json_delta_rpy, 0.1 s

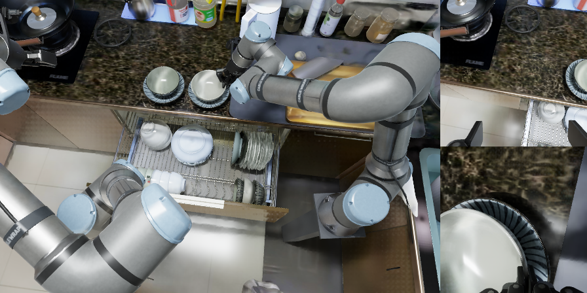R 528 -32 63, 1 33 -94, 2 -94 -33, 7. L 372 489 415, 47 2 -88, 2 -100 -1, 88. Camera -141 21 1050, 37 -2 -93, -4 -100 1

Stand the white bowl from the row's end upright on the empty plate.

{"right": {"position": {"x": 0.4, "y": 0.3, "z": 0.2}, "grip": 0.25}}
